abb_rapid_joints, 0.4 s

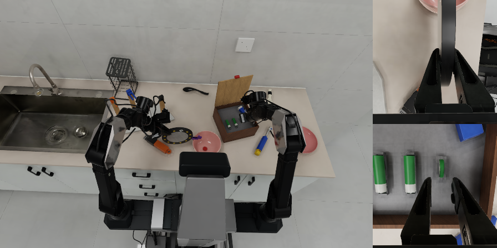R joints 8 126 -85 23 4 -8, 457 -264 119, 44 13 -89, 29 -96 0, 21. L joints -18 107 -73 31 -39 57, 314 130 200, 9 -69 -71, -99 -12 0, 11. Camera -172 47 1051, 53 0 -85, 2 -100 2
T_ROB_R: MoveAbsJ [8.0,125.9,-84.6,23.0,3.5,-8.4], vmax, fine, tool0;
T_ROB_R: g_MoveTo 21.2;
T_ROB_L: MoveAbsJ [-18.4,107.5,-72.8,30.6,-39.2,56.8], vmax, fine, tool0;
T_ROB_L: g_MoveTo 11.1;

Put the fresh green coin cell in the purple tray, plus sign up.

T_ROB_R: MoveAbsJ [7.8,127.3,-84.1,21.2,3.8,-8.8], vmax, fine, tool0;
T_ROB_R: g_MoveTo 22.4;
T_ROB_L: g_MoveTo 0.0;
